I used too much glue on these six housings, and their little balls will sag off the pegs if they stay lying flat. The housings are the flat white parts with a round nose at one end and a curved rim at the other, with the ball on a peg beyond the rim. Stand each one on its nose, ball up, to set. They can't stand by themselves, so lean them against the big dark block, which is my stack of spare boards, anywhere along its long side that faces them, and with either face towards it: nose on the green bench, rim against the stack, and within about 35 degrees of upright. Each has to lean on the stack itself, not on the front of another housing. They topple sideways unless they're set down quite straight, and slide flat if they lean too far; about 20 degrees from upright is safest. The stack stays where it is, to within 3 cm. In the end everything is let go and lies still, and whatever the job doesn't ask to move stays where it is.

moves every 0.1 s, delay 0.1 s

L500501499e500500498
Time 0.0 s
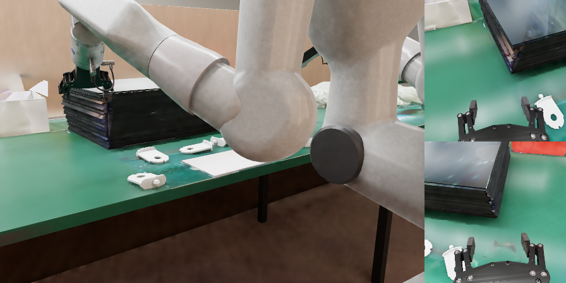C514 R557525561433556549560501580071e626521460 L430528461469558575592500539070e513522375

L500503498499500502500e501499494
L500506495497501505500e502498486
L502509494496502507500e503497479
L504511492496502509500e505495473
L507513492496503510500e506493468
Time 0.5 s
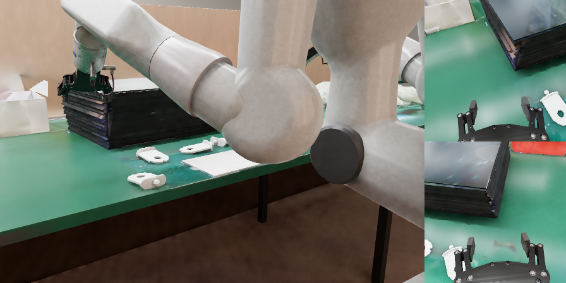C514 R557525561433556549560501580071e626521460 L430530459464557574592511537070e514520367

L510514492496503510500e505490464
L514514493497503510500e505486461
L519514494498504509500e505482458
L524515494499504508500e504479457
L529514493501503506500e504475457
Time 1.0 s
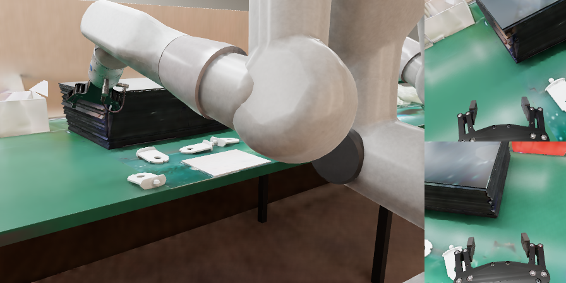C514 R557525561433556549560501580071e626521460 L435535457458552574591527533070e516514351

L534515491502502503500e503471458
L536515489503501501500e501468460
L537516486504499498500e499466463
L538517482504497495500e498464467
L537518477503495493500e496464471
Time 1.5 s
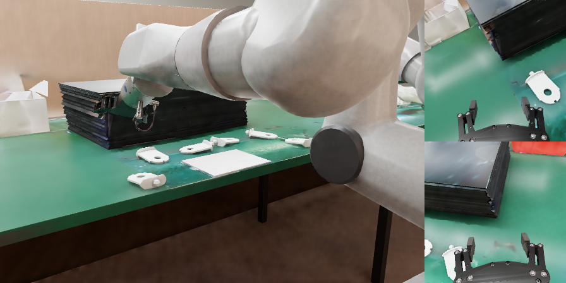C514 R557525561433556549560501580071e626521460 L453541451455544578589526537070e516498330

L535518473502493491500e494464474
L532519469501491490500e492465479
L529520467499490490500e492467483
L527520465498490489500e491470486
L524518466497490490500e491473489
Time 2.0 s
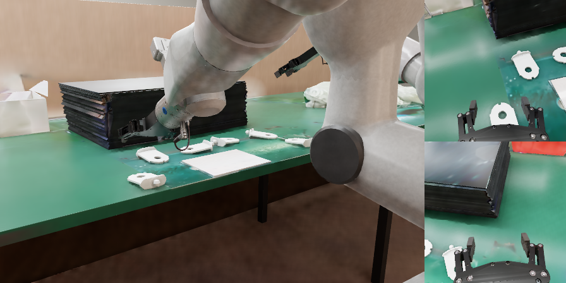C514 R557525561433556549560501580071e626521460 L465549437450549571585512551070e513483320

L520517468496491491500e492478492
L517514473497492493500e493483495
L512510479497494495500e495487496
L509507487498497496500e497492498
L504502495e499496499
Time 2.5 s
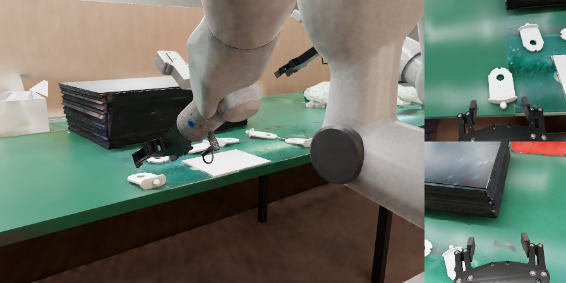C514 R557525561433556549560501580071e626521460 L473555424447559561577504563070e510474317

hold
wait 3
R500501500e501500499
R500503499502499498500e505499498
R500506497504499496500e511498495
R499509494506498495500e517496492
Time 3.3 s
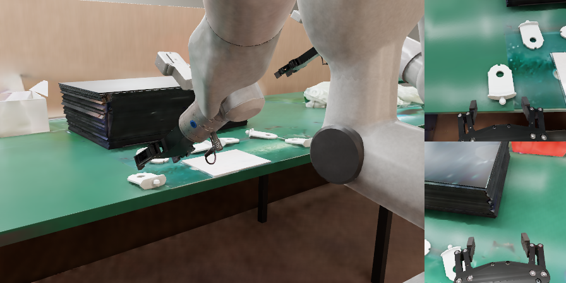C514 R557526561434556550559499580071e628520460 L474556423448560561577504563070e509473317

R498512492507497495500e522494490
R498515489507497495500e526492489
R497516484508497495500e529490487
R495517479508497495500e532487486
R493518474507496497500e534484487
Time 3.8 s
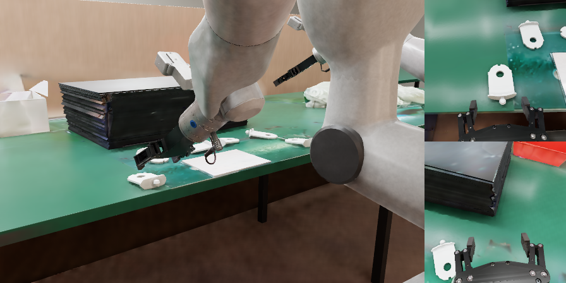C514 R554531555436553556555481581071e641516454 L474556423448560561577504563070e509473317

R493519470506496499500e535481487
R495520466504498500500e535478487
R497520461502500501500e535475488
R500520457500501503500e534473489
R505521455497502504500e532471491
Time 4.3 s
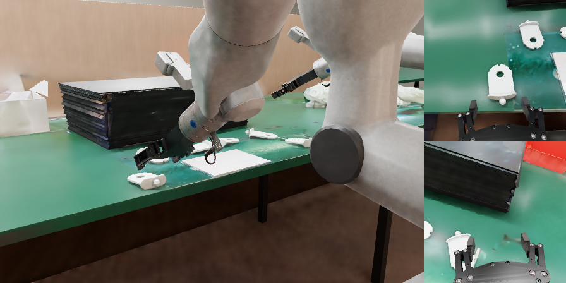C514 R551538540434546559556477580071e657505449 L474556423448560561577504563070e509473317

R510523455494504503500e530470493
R515523456493506503500e527470495
R519522457492508503500e524470496
R523523458490509501500e521471498
R525522461489509500500e518473500
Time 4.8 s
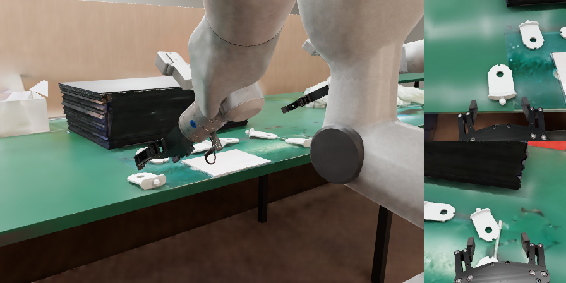C514 R558547522438548562566488574071e668493446 L474556423448560561577504563070e509473317

R526519465490509500500e515475500
R526517469491508499500e513479501
R523515474492507498500e510483501
R518511481494506498500e506488501
R510507488496503499500e504493501
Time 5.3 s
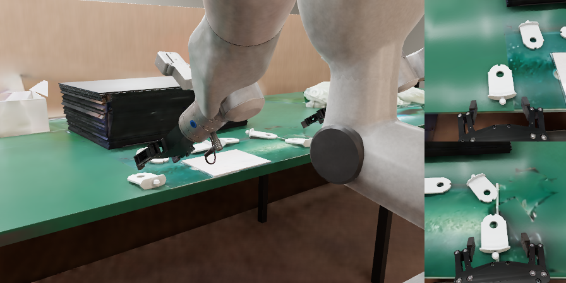C514 R570555508448557563577498564071e675483447 L474556423448560561577504563070e509473317

R504503494e502496501
R501500498
hold
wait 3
R497505502 L498502506
R494510504499500499500 L496504512499500499500
